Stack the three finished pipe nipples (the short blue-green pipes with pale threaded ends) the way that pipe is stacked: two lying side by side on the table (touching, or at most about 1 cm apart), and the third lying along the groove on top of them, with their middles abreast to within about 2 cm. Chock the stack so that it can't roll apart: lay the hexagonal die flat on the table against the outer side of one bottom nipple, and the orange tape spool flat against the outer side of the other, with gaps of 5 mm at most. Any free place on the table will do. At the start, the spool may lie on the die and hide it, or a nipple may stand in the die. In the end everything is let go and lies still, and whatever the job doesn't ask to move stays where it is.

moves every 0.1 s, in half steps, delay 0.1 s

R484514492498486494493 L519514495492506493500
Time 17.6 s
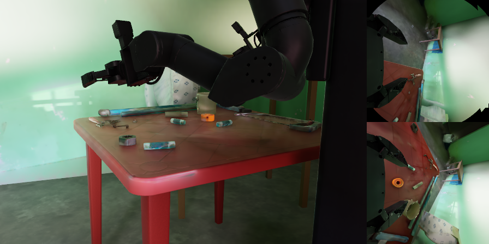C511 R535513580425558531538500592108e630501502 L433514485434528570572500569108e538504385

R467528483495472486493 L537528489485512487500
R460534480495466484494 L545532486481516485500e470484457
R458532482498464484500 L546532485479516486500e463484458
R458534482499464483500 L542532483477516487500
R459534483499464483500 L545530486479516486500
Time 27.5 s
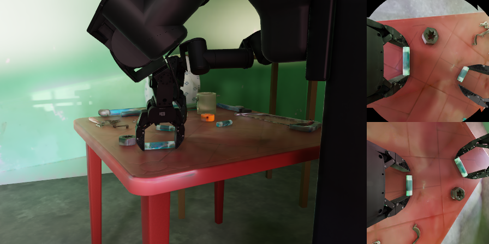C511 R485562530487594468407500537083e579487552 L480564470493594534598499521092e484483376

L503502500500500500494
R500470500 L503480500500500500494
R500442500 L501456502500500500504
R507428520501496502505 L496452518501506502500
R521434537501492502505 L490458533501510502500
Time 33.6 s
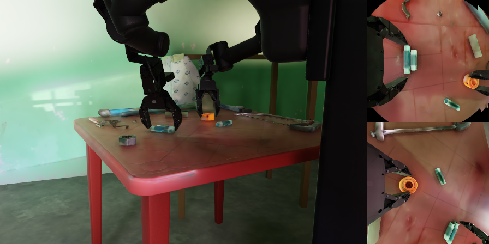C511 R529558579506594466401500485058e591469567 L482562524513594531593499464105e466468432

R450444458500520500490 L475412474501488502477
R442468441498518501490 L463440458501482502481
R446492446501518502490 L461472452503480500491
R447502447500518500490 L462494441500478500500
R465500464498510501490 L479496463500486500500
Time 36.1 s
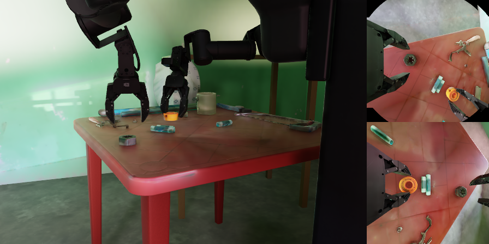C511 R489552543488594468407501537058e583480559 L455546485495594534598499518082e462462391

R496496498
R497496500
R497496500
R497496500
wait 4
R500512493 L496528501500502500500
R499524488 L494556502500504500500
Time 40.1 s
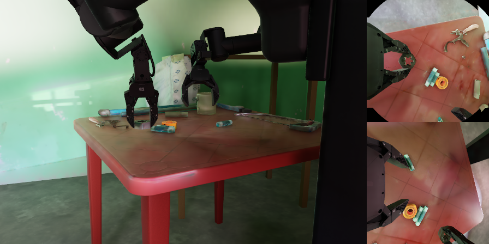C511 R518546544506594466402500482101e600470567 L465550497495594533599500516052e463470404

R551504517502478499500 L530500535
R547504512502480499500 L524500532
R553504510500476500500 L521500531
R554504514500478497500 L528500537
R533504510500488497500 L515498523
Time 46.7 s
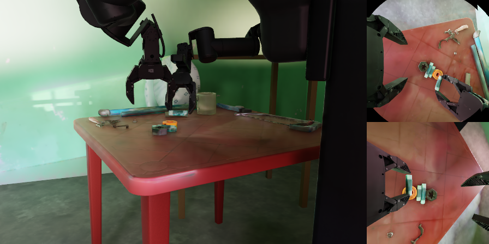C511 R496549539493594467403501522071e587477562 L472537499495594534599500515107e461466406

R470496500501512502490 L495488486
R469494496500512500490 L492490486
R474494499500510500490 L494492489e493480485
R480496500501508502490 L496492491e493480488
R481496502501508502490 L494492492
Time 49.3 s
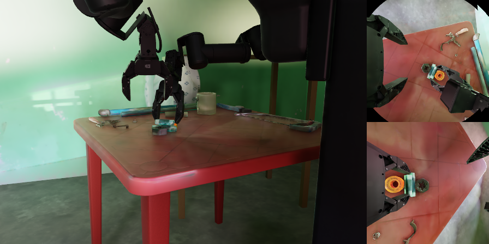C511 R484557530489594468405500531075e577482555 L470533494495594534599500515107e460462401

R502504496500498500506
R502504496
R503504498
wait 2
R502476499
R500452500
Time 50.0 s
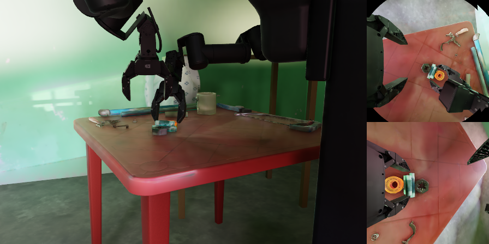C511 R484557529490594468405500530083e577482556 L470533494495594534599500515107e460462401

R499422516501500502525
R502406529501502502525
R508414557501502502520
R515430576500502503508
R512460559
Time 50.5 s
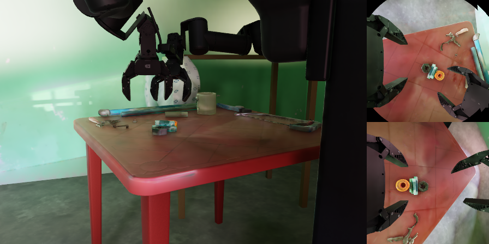C511 R487539535491594467405501530107e579477561 L470533494495594534599500515107e460462401

R503484523
R500496500
hold
hold
hold
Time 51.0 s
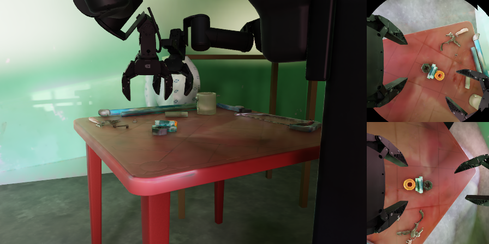C511 R487536540489594467405500531108e582474563 L470533494495594534599500515107e460462401

hold
hold
hold
hold
hold
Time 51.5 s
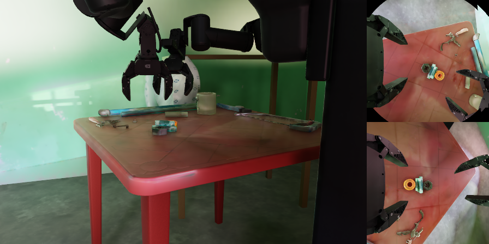C511 R488536540489594467405500531108e582474563 L470533494495594534599500515107e460462401

hold
hold
hold
hold
hold
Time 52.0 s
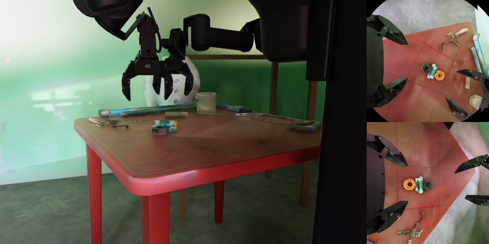C511 R488536540489594467405500531108e582474563 L470533494495594534599500515107e460462401

done
